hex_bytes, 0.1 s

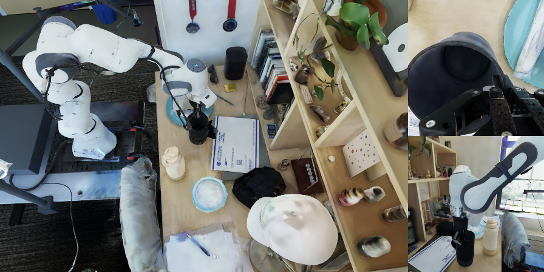R -28 1072 660, 0 100 0, -7 0 100, 7. Camera 1266, 0 89 45, 100 0 0

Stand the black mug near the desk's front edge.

8B98197E8800800800FEF
